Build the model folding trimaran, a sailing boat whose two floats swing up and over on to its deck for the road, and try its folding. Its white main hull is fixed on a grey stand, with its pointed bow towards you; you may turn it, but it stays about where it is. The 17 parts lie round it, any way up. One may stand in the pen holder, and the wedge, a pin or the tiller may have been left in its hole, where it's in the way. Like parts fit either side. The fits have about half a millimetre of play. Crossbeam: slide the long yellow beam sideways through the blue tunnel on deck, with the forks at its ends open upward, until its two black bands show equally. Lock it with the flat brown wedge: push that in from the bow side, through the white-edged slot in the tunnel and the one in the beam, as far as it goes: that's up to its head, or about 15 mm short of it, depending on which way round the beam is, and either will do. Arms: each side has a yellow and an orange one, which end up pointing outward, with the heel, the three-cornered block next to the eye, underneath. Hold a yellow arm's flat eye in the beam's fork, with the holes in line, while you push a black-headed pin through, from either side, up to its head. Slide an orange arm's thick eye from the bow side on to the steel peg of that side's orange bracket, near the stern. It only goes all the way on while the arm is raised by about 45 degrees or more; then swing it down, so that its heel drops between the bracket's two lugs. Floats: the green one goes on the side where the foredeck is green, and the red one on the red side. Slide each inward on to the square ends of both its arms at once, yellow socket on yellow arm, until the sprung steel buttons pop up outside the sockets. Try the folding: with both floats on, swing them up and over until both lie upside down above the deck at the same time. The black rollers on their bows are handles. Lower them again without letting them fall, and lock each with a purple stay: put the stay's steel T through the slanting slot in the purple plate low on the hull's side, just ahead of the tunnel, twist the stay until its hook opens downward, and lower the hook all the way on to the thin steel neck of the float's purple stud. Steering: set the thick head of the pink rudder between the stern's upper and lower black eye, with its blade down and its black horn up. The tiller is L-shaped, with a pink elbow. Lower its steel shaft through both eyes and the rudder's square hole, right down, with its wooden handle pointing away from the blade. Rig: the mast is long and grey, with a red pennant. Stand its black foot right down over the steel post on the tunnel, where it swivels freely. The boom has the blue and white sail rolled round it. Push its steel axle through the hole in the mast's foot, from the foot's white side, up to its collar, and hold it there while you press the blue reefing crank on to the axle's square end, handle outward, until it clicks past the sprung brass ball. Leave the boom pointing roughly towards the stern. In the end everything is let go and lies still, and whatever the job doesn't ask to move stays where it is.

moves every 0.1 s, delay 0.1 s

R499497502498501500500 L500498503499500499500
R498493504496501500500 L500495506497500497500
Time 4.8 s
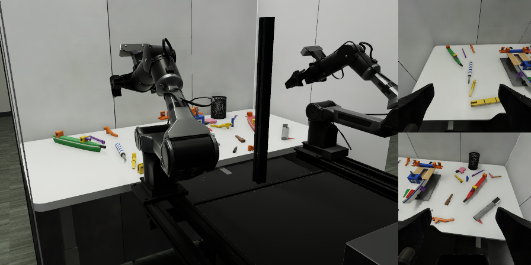C517 R584553562450551569580496560100 L448546491456547577587502549100

R494485512492503499500 L498490516493500493500
R490477519488505499500 L497484524491500490500
R484473529485507499500 L495484535489499487500
R480472535484508499500 L494485542488498485500
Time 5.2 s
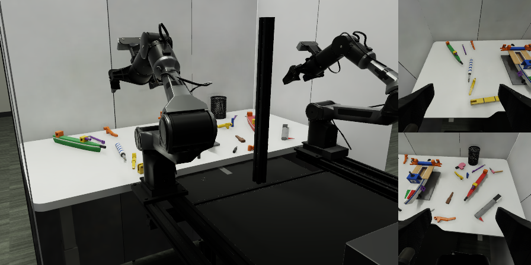C517 R581548567454562564582502557100 L447542497459558571587501549100

R476476542484509499500 L493490549488498484500
R473480546484509499500 L491493553488498484500
R471487550485510499500 L490500555488497484500
R471493553486510498500 L489504556488496485500
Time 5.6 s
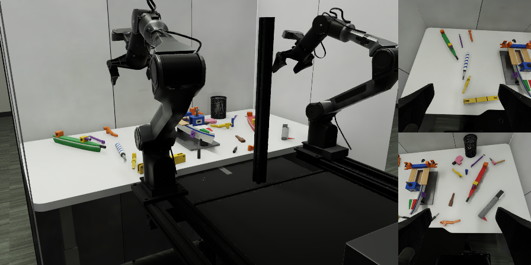C517 R573543580461576553587511547100 L443540513468575558585495552100

R474499548489509498500 L491509550490497486500
R477502543491508498500 L492511544492497488500
R484502532494506499500 L495510531495498491500
R489501524496504499500 L497507522497498493500
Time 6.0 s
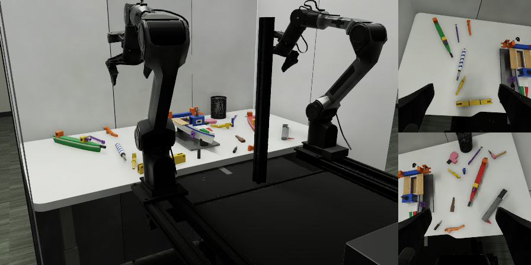C517 R565544593468584544591515538100 L440544527477585548583491555100

R494499515 L499504513499498496500
R498497509 L500500508500499497500
R499496505 L501499505
R500497505 L501499504
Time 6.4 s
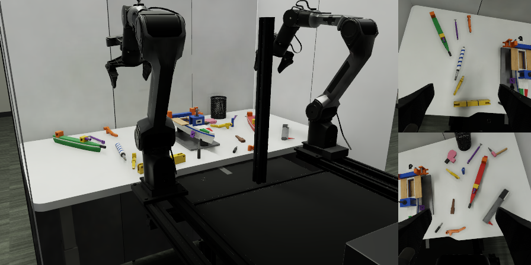C517 R563545596470585543592514537100 L439546529479586546582490557100

R500497505 L501499504
R500497504 L501500503
R500497504 L502500503
R500497504 L502500503
R500497504 L502500503
R500497504 L501500503
R500497504 L501500503
R500498503 L501500503
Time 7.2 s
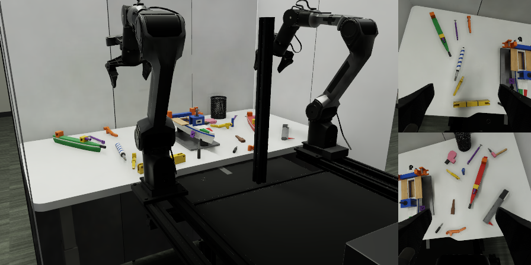C517 R563544596469585543592514537100 L439545529479586546582490557100

R500499503 L502500503
R501500502 L502500503
R501500502 L501500503
L501500502
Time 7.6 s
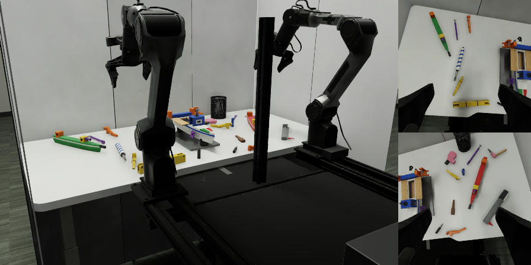C517 R563544597470585544592514536100 L439546530479586546582490557100

L501500502
L501499502
L501500502
L501500502
L501500502
L501500502
L501500502
L501500502
L501500502
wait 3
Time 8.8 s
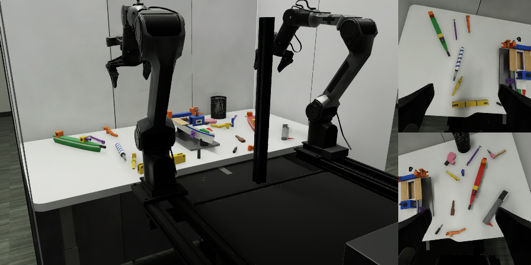C517 R563544597470585544592514536100 L439546530480586546582489557100

hold
hold
L499508499499496497460
L498516497497493494460
L496536492494485485464
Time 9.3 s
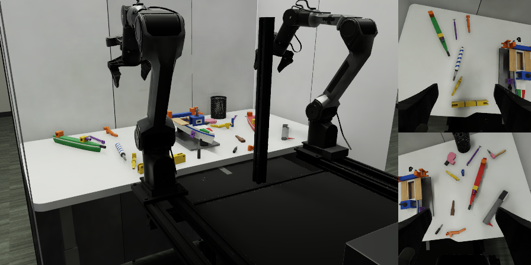C517 R563544597470585544592514536100 L439547530480587545580487559067

L495552488491478478483
L497562483489471472494
L499563481490467470500
L502559479491465470500
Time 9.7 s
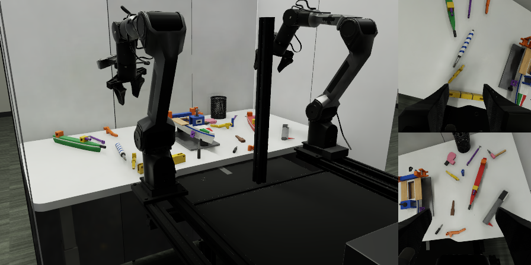C517 R563544597470585544592514536100 L438565524495595530554477581051

L504555478491464471500
L507550478491463472500
L510546478491462472500
L513542478492461473500
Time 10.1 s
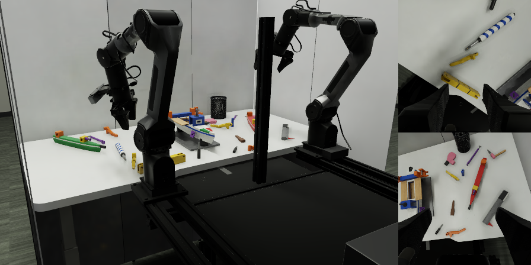C517 R563544597470585544592514536100 L440583515517596521508477597051

L515538478492461473500
L516534480492461474500
L517532482492462475500
L517532488493468479500
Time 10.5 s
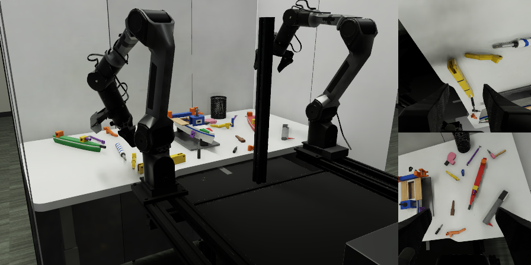C517 R563544597470585544592514536100 L446594508535590524461490592051

L517533493495474483500
L513529497497485490500
L510524499498492496500
L506514499
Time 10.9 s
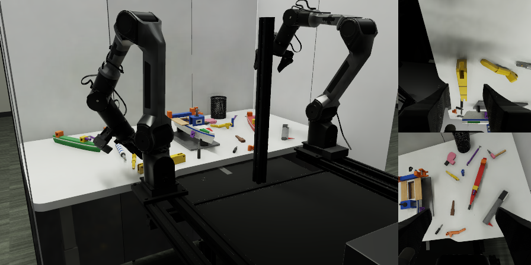C517 R563544597470585544592514536100 L450604507541586529440501580051

L505507498
L505503498
L505503498
L505502497
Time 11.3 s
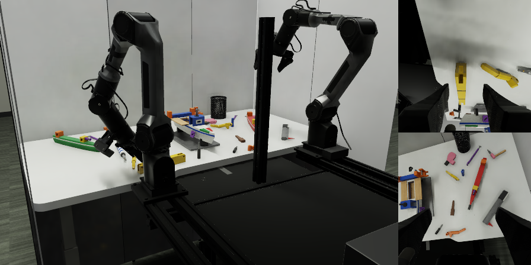C517 R563544597470585544592514536100 L450605507540587530439501580051

L505502497
L505502497
L505502497
L505502497
L504502498
L503501499
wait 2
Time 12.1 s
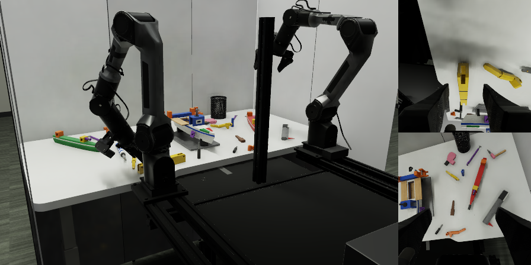C517 R563544597470585544592514536100 L451605507541587529440501580051

hold
L502503500
L503506500
L506512500500501499500
L507517501500502499500
L507519502
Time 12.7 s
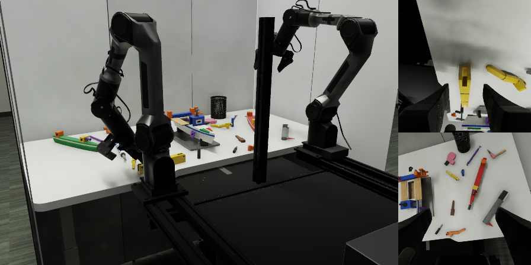C517 R563544597470585544592514536100 L453609507542586528441502581051

L505518502
L503514502
L502511502
L501507502500500501460
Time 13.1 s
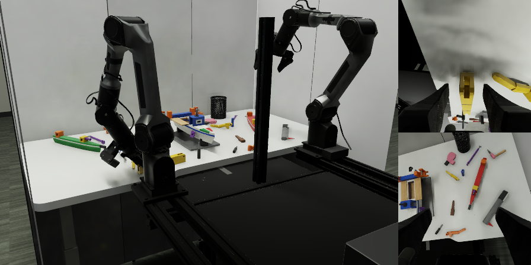C517 R563544597470585544592514536100 L454613508542586528441502581051

L501503501500500500460
L500501500500500500464
L500500500500500500481
L501500500500500500481
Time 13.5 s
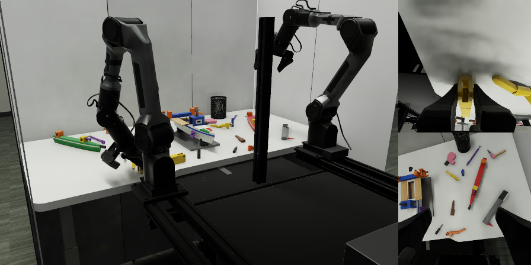C517 R563544597470585544592514536100 L454614508542586528441502581020

L501500500500500500481
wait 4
R493502498499497500500 L500493500
R486504497499494501500 L499485502501500499490
R468511490497485501500 L492469513500501499490
R452516484495477502500 L486456525500502498490
R438522474492471503500 L482456547499505498490
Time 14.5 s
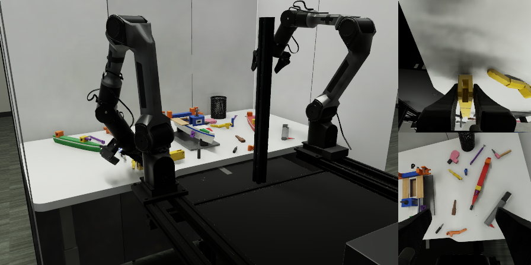C517 R556547596465586538588515546100 L451608512541587528442501581020

R433524467491468504500 L483463562499506498490
R432525459491467504500 L490471573499507499490
R434525455492467504500 L498476576499507498490
R438525450492469505500 L507480569498506498490
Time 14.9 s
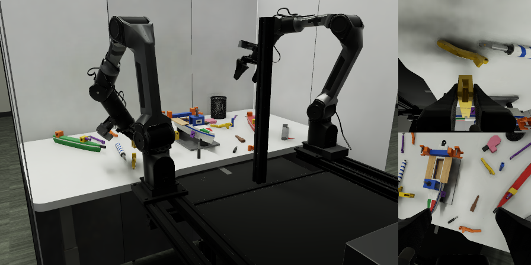C517 R535555585453587515566524571100 L446598535542587526448500585020

R442525447492470505500 L512482561498506498490
R448525444492472505500 L518487543498504499490
R453524443493473505500 L521490530498502499490
R462521449494477504500 L519493517
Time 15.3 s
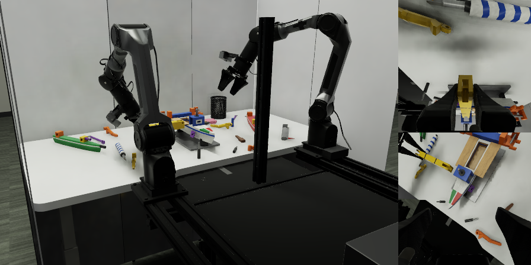C517 R518564569448585492540533586100 L451594553545586523453501588020

R470518455495481503500 L514494511
R480512467496487503500 L506495505
R487508476497491502500 L501496503
R493503485498495502500 L497496503
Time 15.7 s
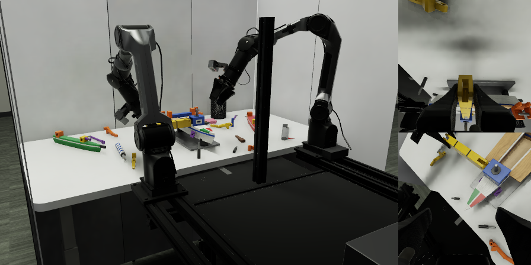C517 R510569558448583480525537590100 L455594555546586522453503588020

R497501490498497501500 L497496502
R499500492 L497496502
R499500493 L497495502
R499500493 L497495502
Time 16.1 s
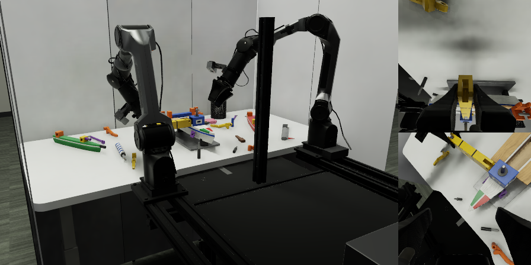C517 R509570558448583479523538590100 L455594555545586522453503588020

R500500493 L497495502
R500500493 L497496502
R500500493 L497495502
R500500493 L498496502
R500500493 L498496501
R500500493 L498496501
R500499495 L498497501
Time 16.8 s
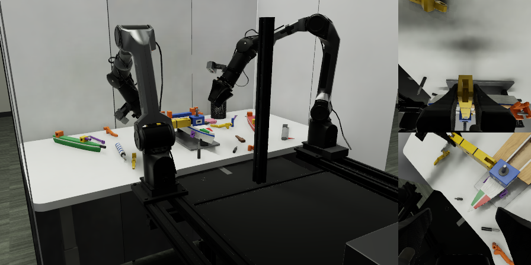C517 R509570557448583478523538590100 L455594555545586522452503588020

R500499497 L498497501
L498497501
L498497501
L498497501
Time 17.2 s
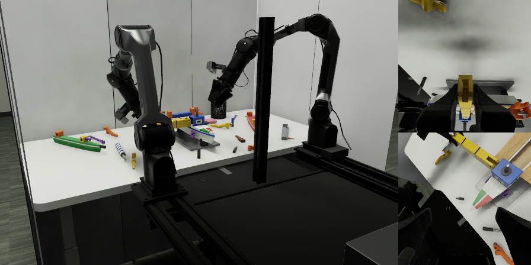C517 R509570556448582477522539590100 L455594555545587522452502588020

L499497500
L500498499
hold
hold
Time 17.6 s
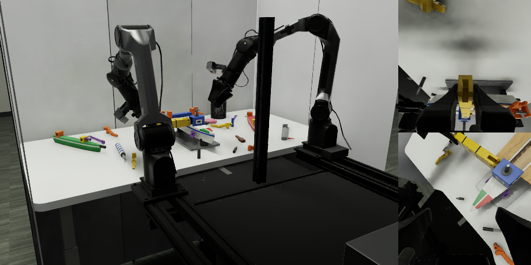C517 R509570556448582477522539590100 L455594555545587522452502588020

hold
hold
hold
hold
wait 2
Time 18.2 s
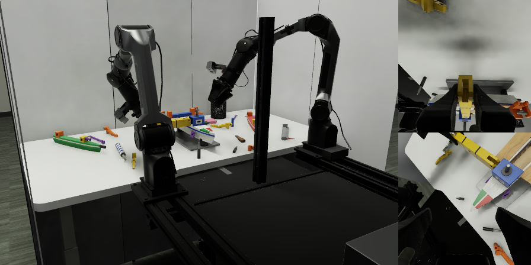C517 R509570556448582477522539590100 L455593555545587522452503588020

hold
L501499500
L503499500
L505500499
L505500499
L504501499
L502501500
hold
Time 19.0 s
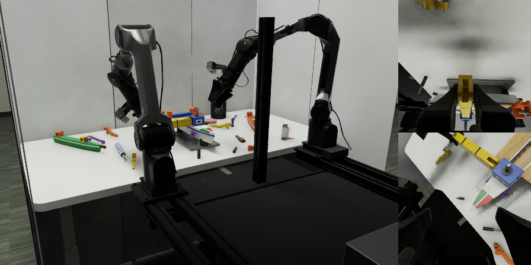C517 R509570556448582477522539590100 L456593555545587521453503588020

hold
hold
hold
hold
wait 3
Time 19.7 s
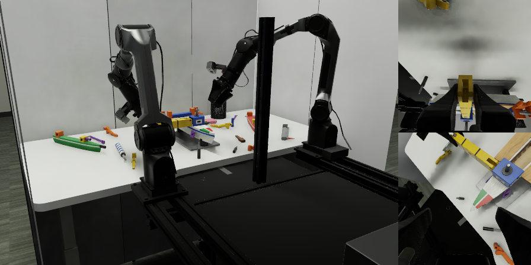C517 R509570556448582477522539590100 L456594555545587521453503588020

L500499501
L500499501
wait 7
L500500501500500500507
hold
L502499502
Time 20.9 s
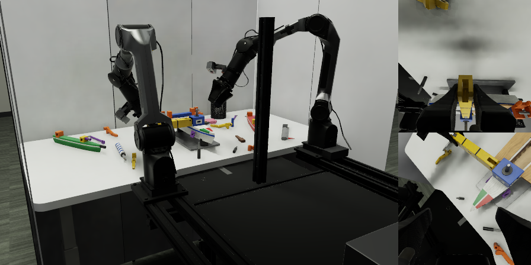C517 R509570556448582477522539590100 L456593555545587522453503588020

L503499502
L504500503
L503500503
L506500504
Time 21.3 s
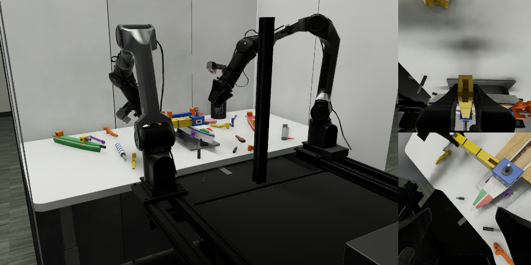C517 R509570556448582477522539590100 L457593555545587522452503588020

L508500505
L508499505
L508500505
L509500505
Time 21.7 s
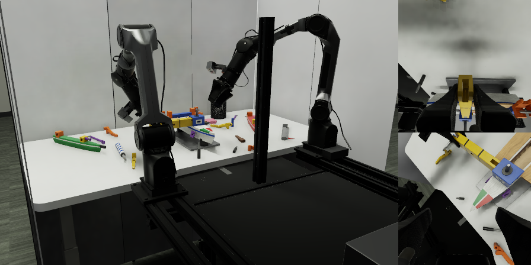C517 R509570556448582477522539590100 L458593556544587522452502588020

L509500505
L509500505501500499500
L510501506
L510501506
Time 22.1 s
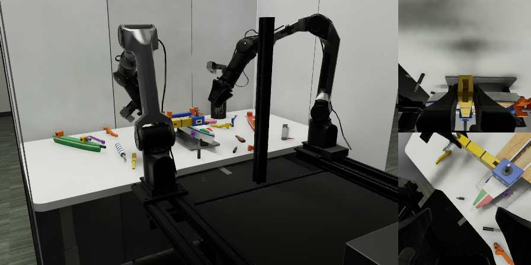C517 R509570556448582477522539590100 L460593558544587522452501588020

L510501505
L511501505
L511501506501500498500
L512501507501500497500
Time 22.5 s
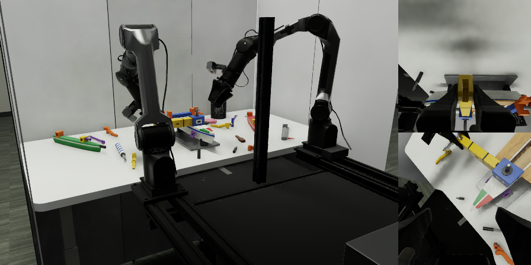C517 R509570556448582477522539590100 L462593559544587523453501588020

L513501507501500497500
L513501507
L514501507
L515501508
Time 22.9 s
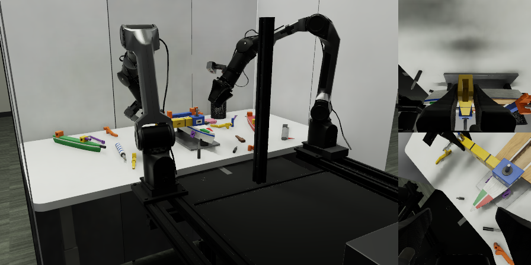C517 R509570556448582477522539590100 L464593560545586523453501588020

L516501509501501497500
L516501509
L514501508
L512501506
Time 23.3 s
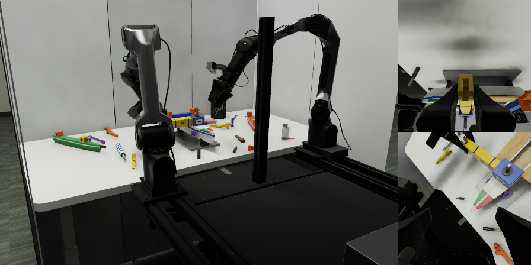C517 R509570556448582477522539590100 L467593561546586524453501588020

L511501506
L513501507
L513501508
L513502508
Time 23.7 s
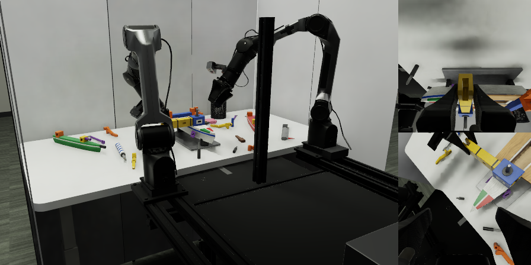C517 R509570556448582477522539590100 L469593562546585524453501588020

L513502508
L513502508
L513502508502500498500
L514502508
